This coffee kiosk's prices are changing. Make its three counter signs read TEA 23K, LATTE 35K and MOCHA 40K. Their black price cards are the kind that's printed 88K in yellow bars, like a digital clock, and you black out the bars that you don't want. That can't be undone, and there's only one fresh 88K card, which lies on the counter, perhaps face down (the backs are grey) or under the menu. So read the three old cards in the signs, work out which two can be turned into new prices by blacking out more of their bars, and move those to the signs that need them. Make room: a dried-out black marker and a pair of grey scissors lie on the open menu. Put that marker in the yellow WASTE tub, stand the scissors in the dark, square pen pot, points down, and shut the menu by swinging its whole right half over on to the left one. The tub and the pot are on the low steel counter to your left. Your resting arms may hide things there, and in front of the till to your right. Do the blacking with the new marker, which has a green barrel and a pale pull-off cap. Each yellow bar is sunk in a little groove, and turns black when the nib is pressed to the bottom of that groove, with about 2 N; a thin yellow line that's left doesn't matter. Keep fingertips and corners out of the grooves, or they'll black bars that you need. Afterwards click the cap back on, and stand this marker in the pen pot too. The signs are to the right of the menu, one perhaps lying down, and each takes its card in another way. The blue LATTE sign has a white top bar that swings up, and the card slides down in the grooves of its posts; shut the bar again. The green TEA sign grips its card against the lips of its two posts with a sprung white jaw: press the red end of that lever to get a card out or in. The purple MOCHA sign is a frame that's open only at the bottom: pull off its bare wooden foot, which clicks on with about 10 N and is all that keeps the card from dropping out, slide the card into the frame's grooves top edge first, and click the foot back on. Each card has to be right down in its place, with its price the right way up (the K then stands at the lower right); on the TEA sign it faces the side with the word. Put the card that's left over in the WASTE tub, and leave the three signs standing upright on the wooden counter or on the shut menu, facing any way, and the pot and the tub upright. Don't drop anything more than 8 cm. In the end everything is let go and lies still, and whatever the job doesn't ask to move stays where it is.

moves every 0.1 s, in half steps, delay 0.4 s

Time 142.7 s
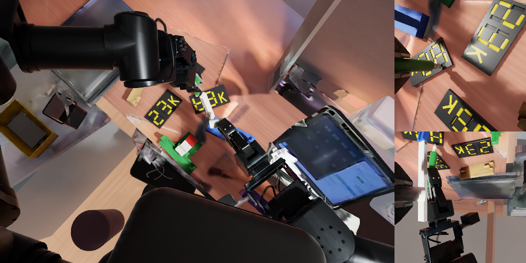C579 R514663287445527579481404519020e612624201 L499690319535594496509501600019e412605293

L502500456
L500510471
L499514490
L499510498
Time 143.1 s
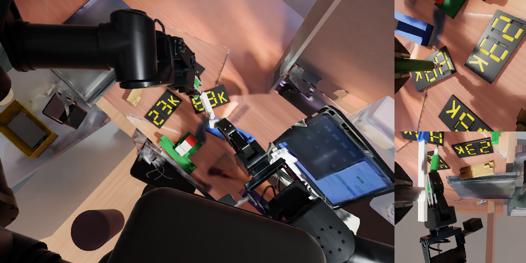C579 R514663287445527579481404519020e612624201 L499685315535594496508501600019e411604293

L498506499
hold
hold
L507508502
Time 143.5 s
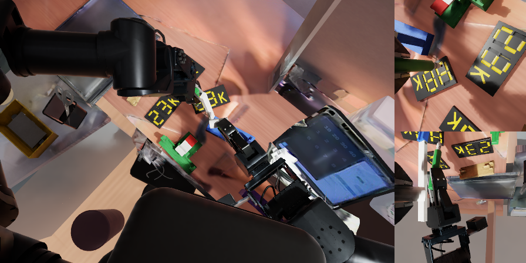C579 R514663287445527579481404519020e612624201 L499686311535594496509501600019e410606292

L514516505
L511518503
L504516499
L499518498
L499522498
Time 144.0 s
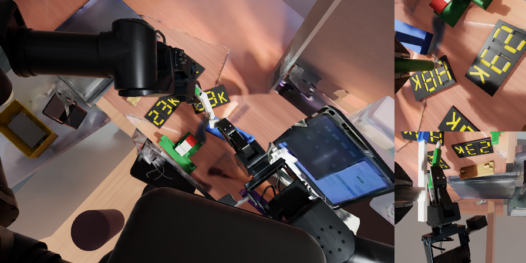C579 R514663287445527579481404519020e612624201 L499687311535594496508501600019e410606292

L493522498
L489520497
L487504497
L487490497
